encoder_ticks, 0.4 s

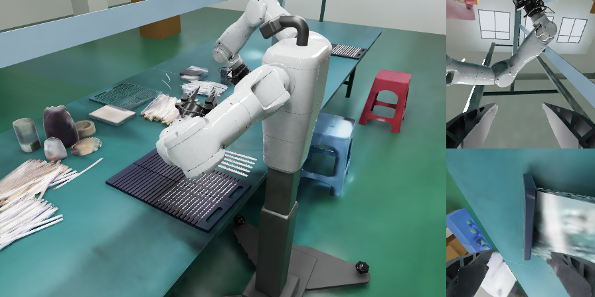R joints -154 65 85 -69 58 11 77, 320 -474 128, -58 -29 -76, 80 -37 -47, 69. L joints 41 -4 -4 -124 96 40 48, 270 67 333, 16 -93 35, 99 14 -8, 54. Camera -352 1010 803, 43 -73 -53, -86 -51 0
294,2785,3018,1260,2707,2170,2920,69,2519,2000,1998,637,3143,2497,2597,54

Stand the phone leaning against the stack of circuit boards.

298,2787,3018,1259,2707,2170,2921,70,2519,2000,1998,637,3143,2497,2597,55
